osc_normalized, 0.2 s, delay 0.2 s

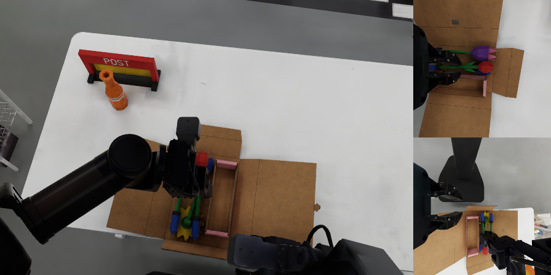R 186 -48 131, 2 41 -91, 100 -4 0, 34. L 341 70 39, 1 -17 -99, 4 -98 17, 18. Camera 141 28 926, 37 4 -93, 12 -99 0

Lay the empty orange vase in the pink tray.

[0.000, 0.000, 0.000, 0.000, 0.000, 0.000, 0.29, 0.115, 0.137, 0.049, 0.052, -0.205, 0.050, 0.62]
